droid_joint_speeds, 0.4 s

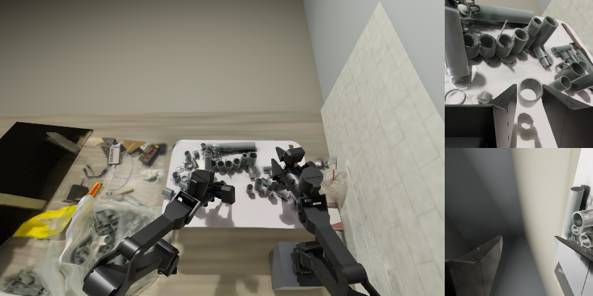R joints 7 52 20 22 -14 100, 320 -149 192, 92 36 -17, -23 14 -96, 54. L joints -32 63 23 2 6 -23, 259 46 85, 62 -51 -60, -35 -86 38, 23. Camera -114 30 914, 54 1 -84, 0 -100 -2

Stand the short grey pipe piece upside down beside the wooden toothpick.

[-0.08, 0.02, 0.03, -0.01, 0.02, -0.01, 0.37, 0.00, 0.00, -0.01, -0.11, -0.08, 0.41, 0.78]
